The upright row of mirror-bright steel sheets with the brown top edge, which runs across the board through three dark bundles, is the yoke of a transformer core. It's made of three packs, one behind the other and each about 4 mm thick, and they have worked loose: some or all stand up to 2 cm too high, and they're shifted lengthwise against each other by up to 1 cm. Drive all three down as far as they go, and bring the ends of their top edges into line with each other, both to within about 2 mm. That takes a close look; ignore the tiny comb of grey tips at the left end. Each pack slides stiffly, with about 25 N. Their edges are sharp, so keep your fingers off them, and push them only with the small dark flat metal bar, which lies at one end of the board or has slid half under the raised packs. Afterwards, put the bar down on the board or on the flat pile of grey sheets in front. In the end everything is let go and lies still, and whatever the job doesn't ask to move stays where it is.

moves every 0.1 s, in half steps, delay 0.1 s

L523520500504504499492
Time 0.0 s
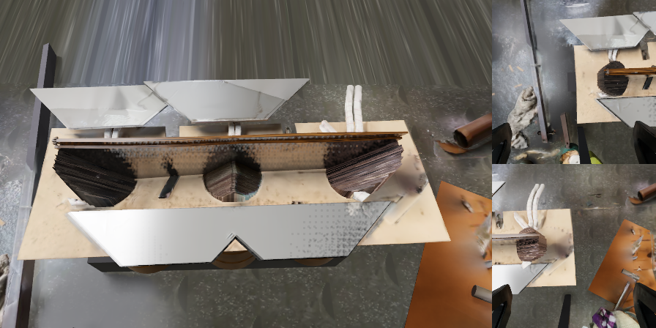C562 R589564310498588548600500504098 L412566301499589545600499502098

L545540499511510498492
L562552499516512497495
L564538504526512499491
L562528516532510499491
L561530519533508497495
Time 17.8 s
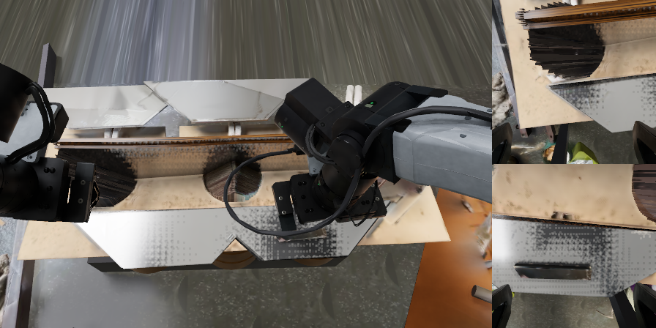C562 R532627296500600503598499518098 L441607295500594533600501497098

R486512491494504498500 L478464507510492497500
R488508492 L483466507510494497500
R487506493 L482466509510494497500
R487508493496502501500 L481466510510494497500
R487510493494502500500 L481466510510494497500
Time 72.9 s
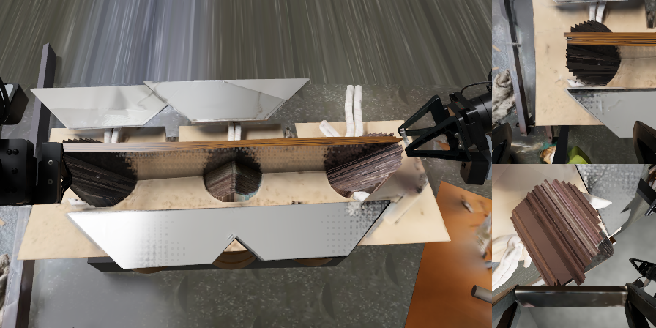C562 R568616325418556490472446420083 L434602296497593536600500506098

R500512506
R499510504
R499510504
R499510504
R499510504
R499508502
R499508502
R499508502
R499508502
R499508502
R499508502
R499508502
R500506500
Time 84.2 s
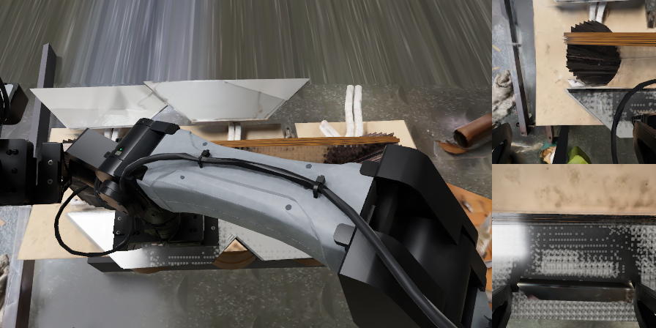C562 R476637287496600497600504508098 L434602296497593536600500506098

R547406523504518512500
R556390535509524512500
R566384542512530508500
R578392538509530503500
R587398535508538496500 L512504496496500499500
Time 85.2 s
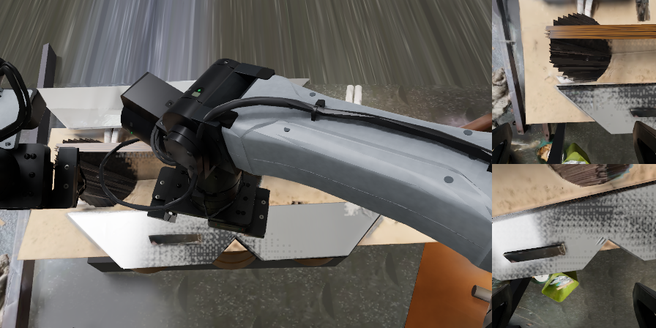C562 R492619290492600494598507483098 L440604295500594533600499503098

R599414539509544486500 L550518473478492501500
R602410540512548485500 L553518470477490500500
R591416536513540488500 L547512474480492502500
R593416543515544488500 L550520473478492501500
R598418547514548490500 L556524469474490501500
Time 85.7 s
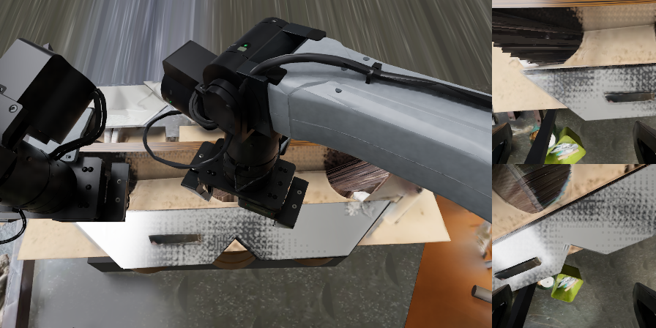C562 R504614294498600492593499462098 L452608291501598522600499502098

R607426557514556490500 L561532471472492501500
R611432563516558491500 L557536471475492500500
R611440558515558493500 L543534475479492499500
R610448554513558492500 L538530482485492499500
R614456549512558489500 L536530489487494500500
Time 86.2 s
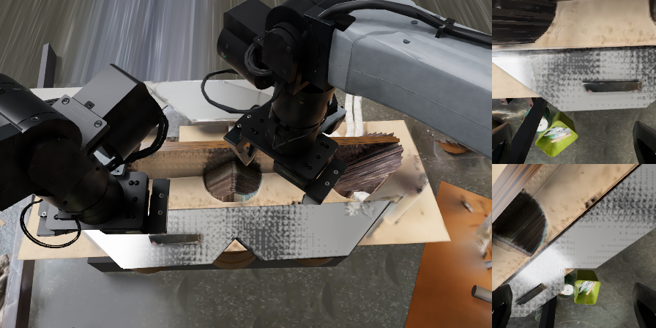C562 R516609304497600493577498437098 L463615287499600509600500504098

R612462548510558489500 L537534496490494499500
R613464546510558489500 L536536500492494497500
R611464546510558489500 L537538504494494498500
R611464546510558489500 L537540504494496498500
R609464545510558489500 L535544502492496497500
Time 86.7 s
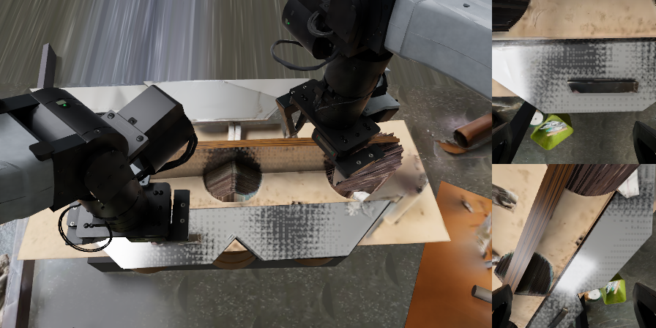C562 R531609314496600493553496415098 L468622286499600504600501505098

R604466541510556489500 L534542501492496497500
R595466538510550489500 L529536502494496498500
R584466534510542489500 L525532500494496498500
R566466523510530489500 L518522498
R560466523508528488500 L513514498
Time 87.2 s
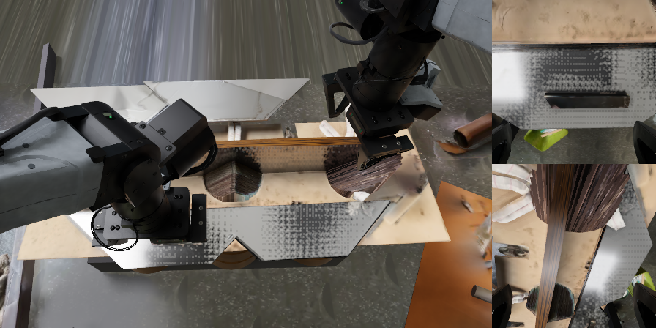C562 R543609321495600494528495404098 L473628287500600501600500506098

R556468522508526488500 L508510496
R558468523508526488500 L506508494
R559476519505524487500 L505508493
R558478516505524487500 L505508493
R556478516505522487500 L505508493
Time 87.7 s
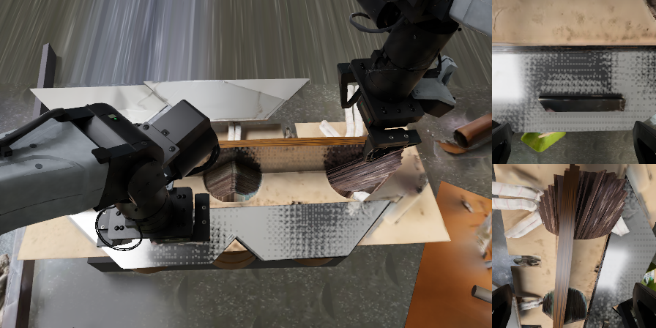C562 R547608324494600496518497402098 L474629288501600501600499507098

R557476514505522487500 L501504496
R555476513505520487500
R549476511505518487500
R546476508505514487500
R542476506505512487500
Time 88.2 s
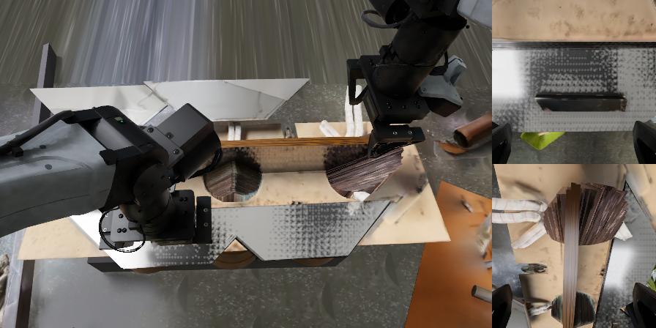C562 R549608326494600496512497401098 L474630287500600500600500507098

R543476505505512487500
R543476505505512487500
R543476505505512487500
R537478503503510486500
R527482497501506490500
R513488494500502494500
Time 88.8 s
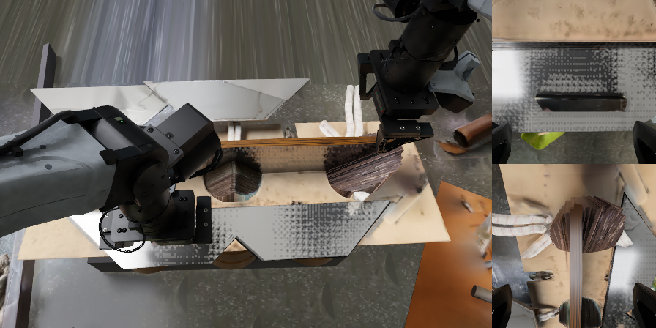C562 R553607327498600498507498400098 L474630287500600500600500507098

R506492494
R503492497
R501492498
R499494502
R499494502
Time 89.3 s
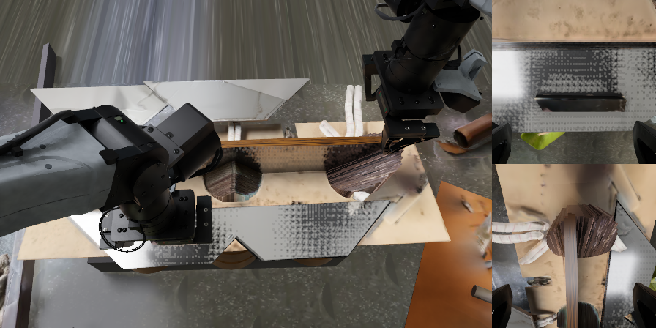C562 R555606326501600497507497400098 L474630287500600500600500507098

R497494501
R497494501
R497494501
R497494501
R497494501
R497494501
R497498501
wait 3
L504506501503502499500
L505512504
L509516505505502498500
L511522506506504496500
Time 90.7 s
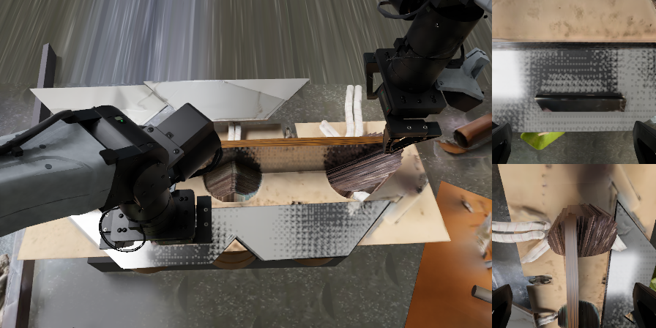C562 R555606326500600498506498400098 L475630287500600500600500507098

L512526508506504494500
L511532504506504496500
L508528501503504497500
L504524499
L503520497
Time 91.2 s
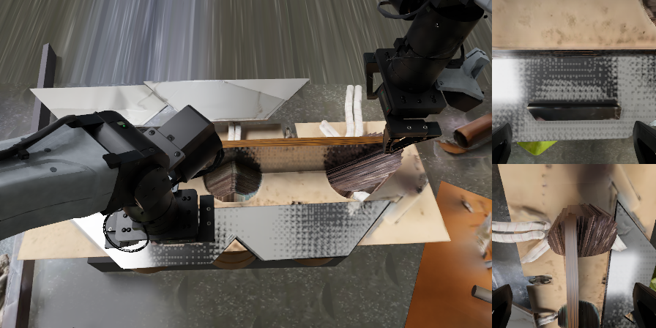C562 R555606326500600498506498400098 L476632288502600502600497507098

L501518496
L501518496
L500518494
L501516496
L503510497
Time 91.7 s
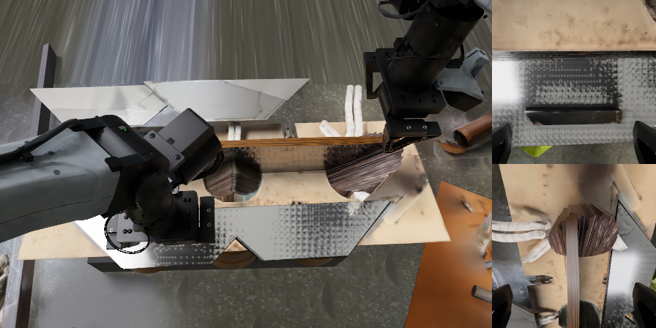C562 R555606326500600498506498400098 L476633288503600503600497507098

L504504501
hold
hold
hold
hold
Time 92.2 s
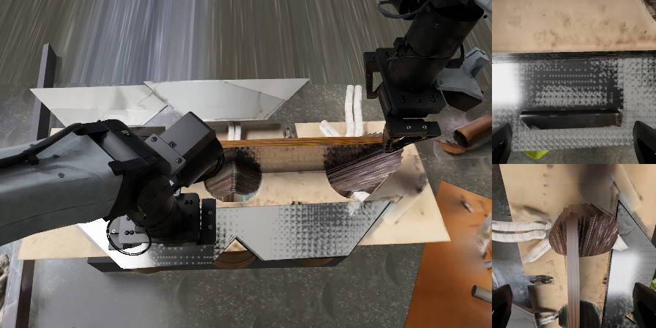C562 R555606327500600498506498400098 L476634288503600503600497505098

L499506497499500502500
L499512497497500503500
L499518497496500505500
L499518497494500504500
L500510500
L503508503497500503500
L502508505
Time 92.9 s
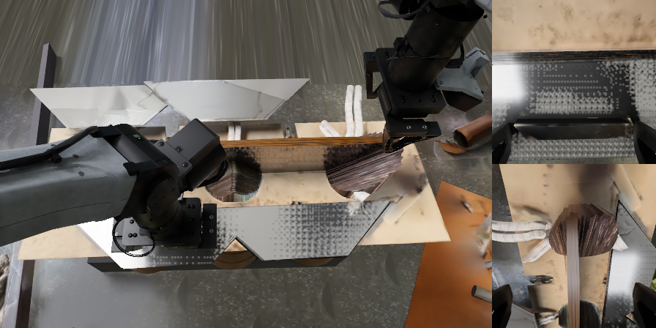C562 R555606327500600498506498400098 L476638287501600500600499505098

L504506506
L502506505
L502506505
L502506505
L502506505
L502506505
L501506503
L501506503
L501506503
L501506503
L501506503
L501506503
L501506503
L501506503
L502506505
L501504509
L501504509
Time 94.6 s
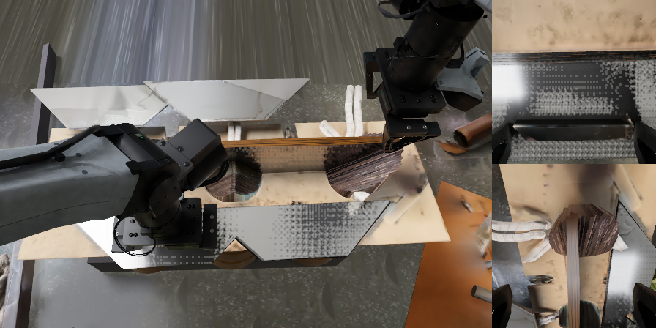C562 R555606327500600498506498400098 L476638288500600499600500505098

L500504506
L498504506
L498504506
L500504506
L499504504
L499504502
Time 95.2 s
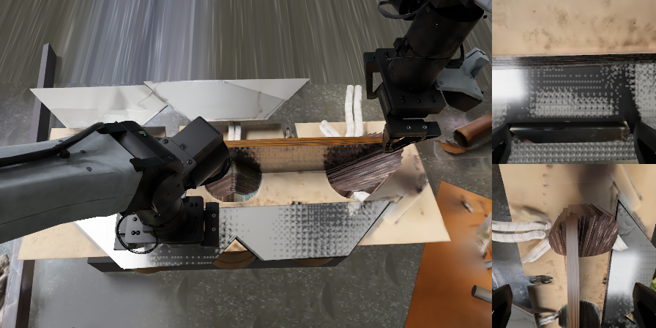C562 R555606326500600498506498400098 L477638288500600499600500504098

L497504501
L497504501
L497504501
L497504501
L497504501
L496504501
L497504503499498502460
L496504501499498502460
L497504501499498502460
L498504499499498502460
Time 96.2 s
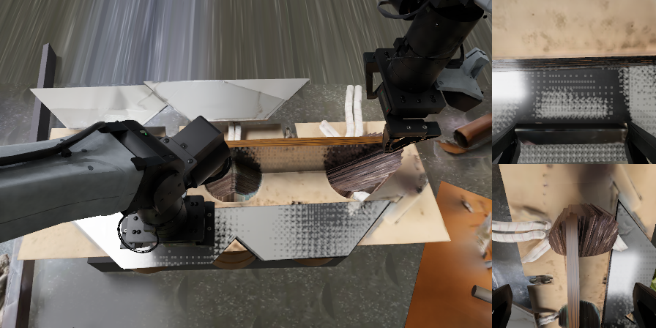C562 R555606326500600498506498400098 L477638289500600500600500504083

L498502499499498502460
L497502501
L497502501
L497502501
L497476501
L497452501
L495412502
L491378501
L475370500501504496490
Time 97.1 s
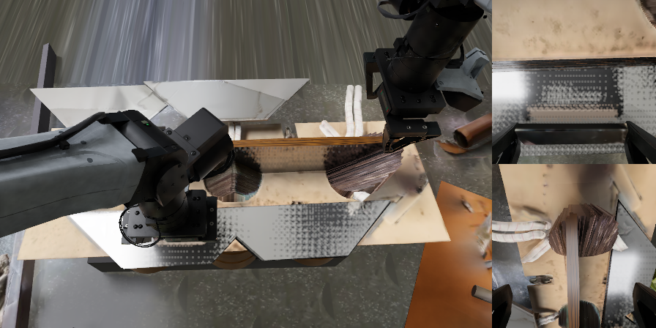C562 R555606326500600498506498400098 L478634290500600499600500504083

L455370497504510495490
L433390498504522489490
L425406501506532483490
L422422504510540478490
L422434504511546474490
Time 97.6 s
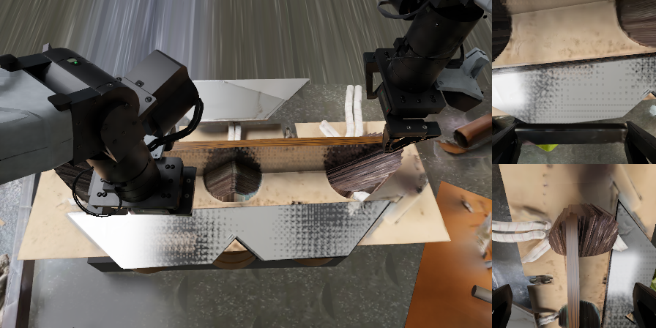C562 R555606326500600498506498400098 L470618295506600502600494496083

L422444500511550474490
L425448501511552474490
L430448501512554472490
L433446498513556470490
L439444500515558469490
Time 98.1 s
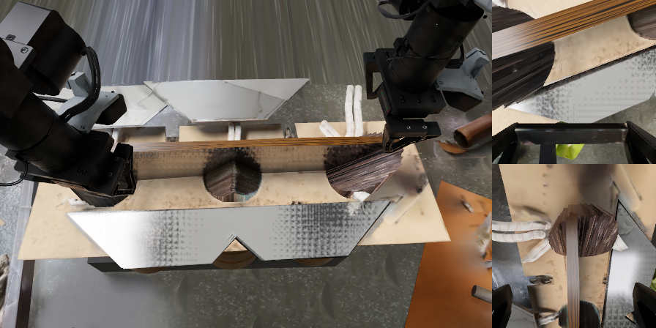C562 R555606326500600498506498400098 L453612301521598504595481474083

L444440503518558468490
L448442516520556467490
L448454520518552466490
L451472525516542465490
L454478528517532464490
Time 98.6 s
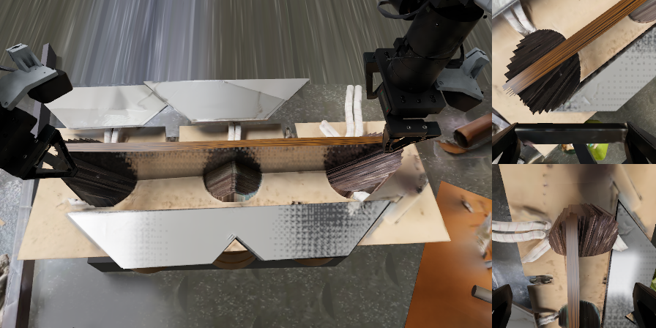C562 R555606326500600498506498400098 L436608307537593505580471448083

L469474521516522467490
L474476527518518468490
L477476528518514468490
L479480531517512470490
L490476516512508477490
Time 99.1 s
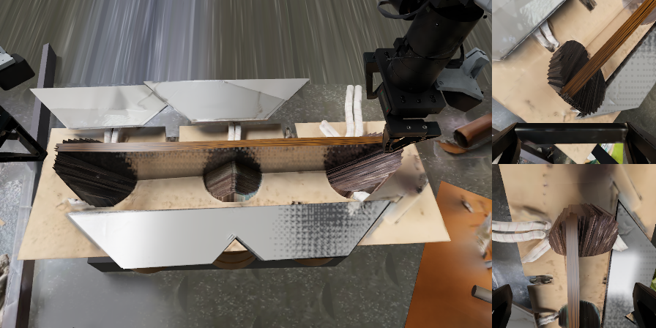C562 R555606326500600498506498400098 L425611316551586507570464438083

L502478511509512475490
L507478511507514473490
L506482513504514472490
L506480500502510475490
L518476491499512478490
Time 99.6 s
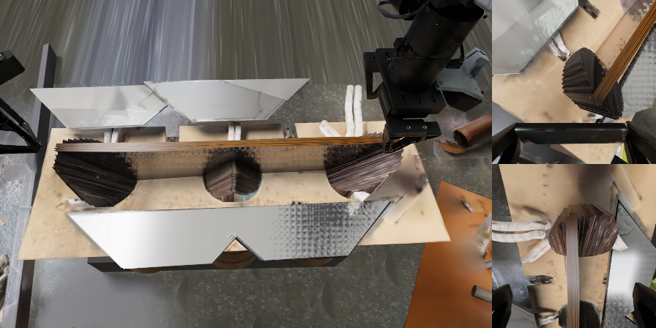C562 R555606326500600498506498400098 L422615321560580506561460431083

L523470489499512478490
L525472490497512480490
L527478488495512479490
L529478485495512479490
L526476486495512479490
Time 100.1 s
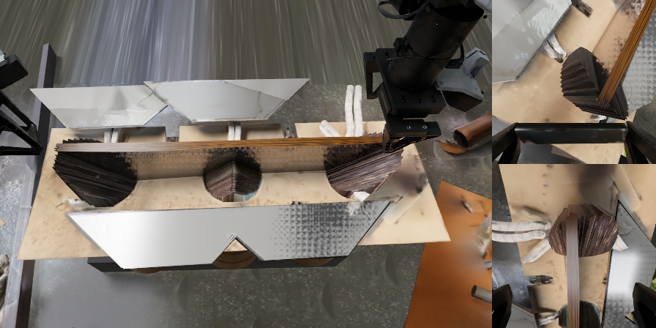C562 R555606326500600498506498400098 L422617322564577502554457427083

L524468485496508482490
L524464487497504484490
L522460485496500486490
L522460486496500488490
L522460486496498488490
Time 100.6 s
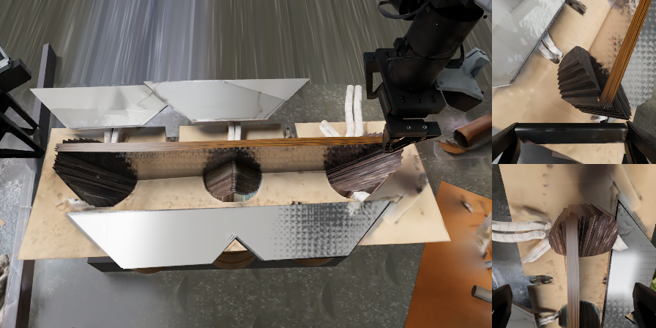C562 R555606326500600498506498400098 L423619322567574498548455425083

L522460486496498488490
L517464487495498490490
L514468490496500492490
L509474493
L505482493
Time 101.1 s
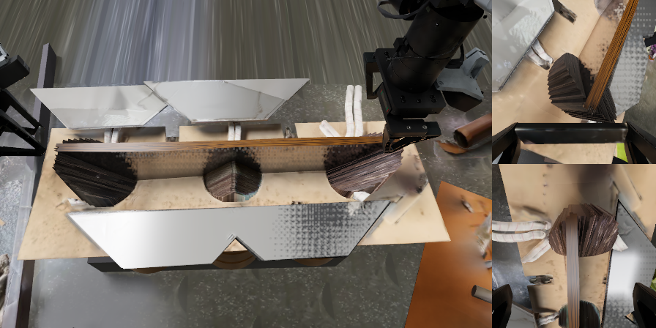C562 R555606326500600498506498400098 L425616321571571496546450426083

L501490496
L499492497
L498494499
L497494501
hold
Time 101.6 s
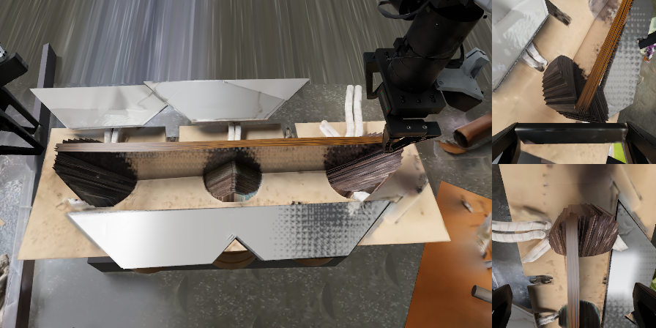C562 R555606326500600498506498400098 L426615320571570496545450426083

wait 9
L505508498
L514512496
L518518496
L521520495
L517518500
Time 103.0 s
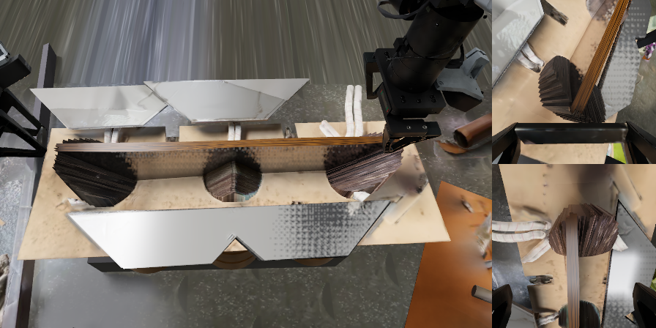C562 R555606326500600498506498400098 L427615319571570495544449426083

L513516505
L513516507504496501490
L513518507
L515518505
L511514506
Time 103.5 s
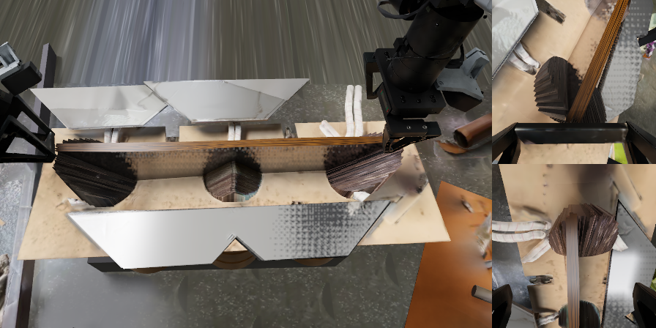C562 R555606326500600498506498400098 L429617318571570494544450425083

L508510507502494501490
L508510507
L508510507
L508510507
L509510505
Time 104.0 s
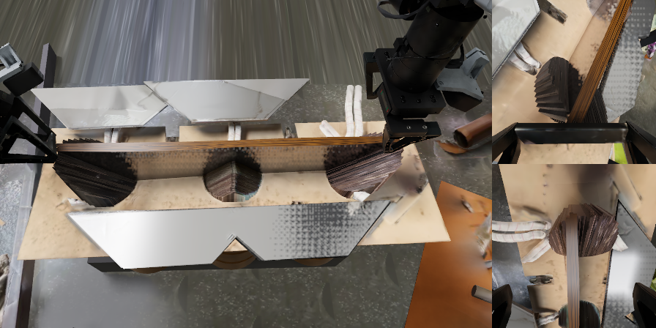C562 R555606326500600498506498400098 L430618318570571495545450426083

L509510505
L507510505
L507510505
L507510505
L507510505
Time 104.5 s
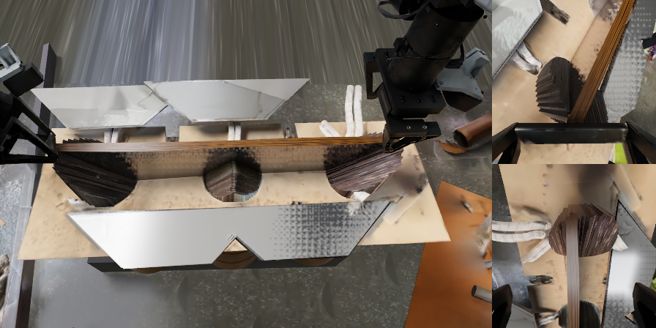C562 R555606326500600498506498400098 L430618318570571497547451427083

L507510505
L507508505
L507508505
L516508503500504494490
L525506500500506489490
L549512500498508482490
L574520501496510475490
L598526499494514468490
L618530495492516461490
L634534494490516456490
L635532497492516457490
L644534494491518454490
L641534492491518454490
L638534494490518456490
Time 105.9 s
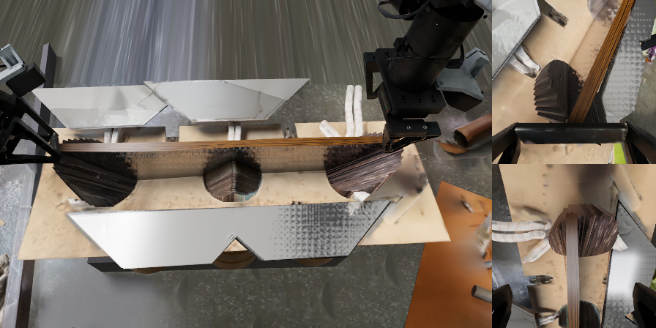C562 R555606326500600498506498400098 L431618318571570497546450427083

L638534494490518456490
L648536491489518454490
L648536491489518454490
L648536491489518454490
L648536491489518454490
L648536491489518454490
L648536491489518454490
L648536491489518454490
L648536491489518454490
L648536491489518454490
L648536491489518454490
L648536491489518454490
L648536491489518454490
L648536491489518454490
L648536491489518454490
L500500500500500500490
hold
L500500500
hold
L486480497496496505490
L472458494493490513490
L477436481490480522490
L482412466486474533490
L496412450482468538490
L509430438477464541490
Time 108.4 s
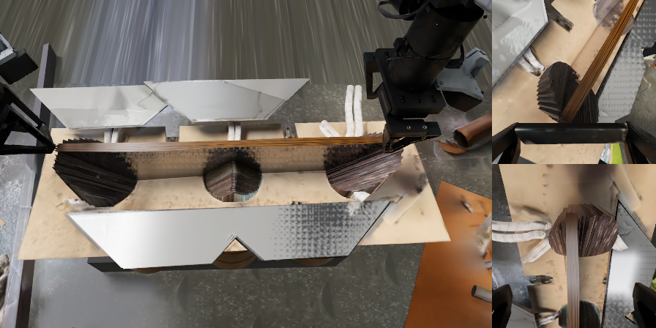C562 R555606326500600498507498400098 L430609318565576503556455430083

L523472430473458541490
L526502433474454544490
L528518444481452546490
L527520459489450549490
L526520469495448551490
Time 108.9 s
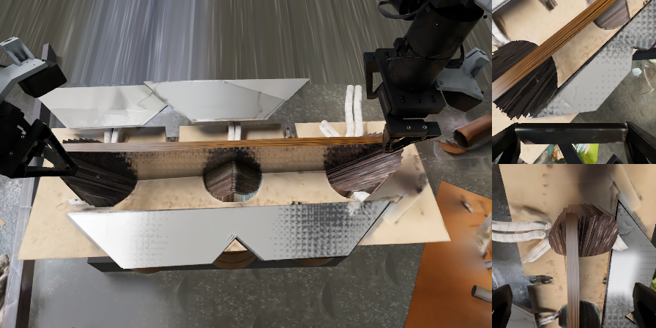C562 R555606326500600498507498400098 L443603303547588503576461447083

L524520474497446552490
L522522480500444553490
L518522485503442552490
L516530491504440550490
L514536496504440548490
